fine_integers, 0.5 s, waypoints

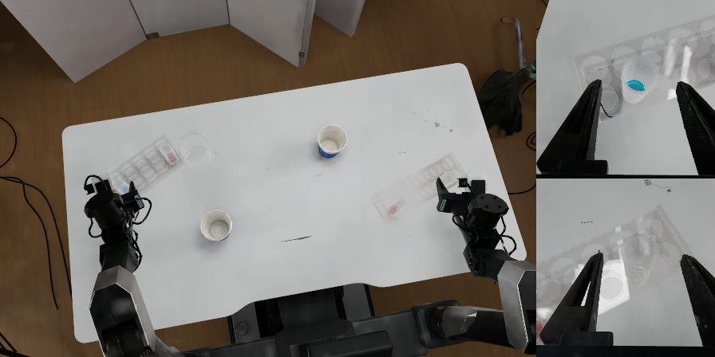R 331 -396 129, 81 -16 -56, -18 -98 1, 61. L 464 421 128, 76 14 -64, 18 -98 0, 60. Camera 144 105 1210, 25 -5 -97, -18 -98 0
33093,-39611,12870,26861,-2451,14233,6051,46399,42068,12763,-27614,-2507,-13002,5979

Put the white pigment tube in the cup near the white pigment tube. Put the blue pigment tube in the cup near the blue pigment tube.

35126,-40042,10283,26925,-2377,14085,2048,48468,42331,10532,-27702,-2389,-12890,2020
